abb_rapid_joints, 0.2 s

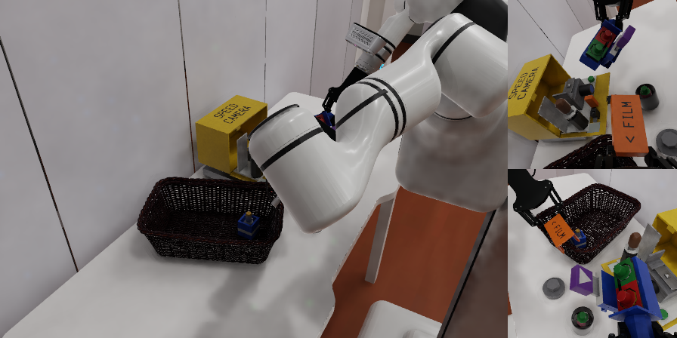R joints 74 45 -28 121 -78 -24 -27, 291 -153 186, 34 55 -77, 90 -44 9, 28. L joints -24 -54 -21 -119 11 5 149, 274 103 155, 37 -66 -65, -90 -6 -44, 39. Camera -50 783 731, 42 -70 -58, -86 -51 0
T_ROB_R: MoveAbsJ [73.6,44.9,-28.4,121.4,-77.6,-24.3,-27.1], vmax, fine, tool0;
T_ROB_R: g_MoveTo 28.0;
T_ROB_L: MoveAbsJ [-24.3,-54.3,-20.6,-119.0,10.9,5.3,148.9], vmax, fine, tool0;
T_ROB_L: g_MoveTo 38.8;

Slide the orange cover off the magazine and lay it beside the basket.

T_ROB_R: g_MoveTo 0.0;
T_ROB_L: MoveAbsJ [-20.8,-53.4,-19.4,-121.3,9.1,7.8,146.9], vmax, fine, tool0;
T_ROB_L: g_MoveTo 0.0;
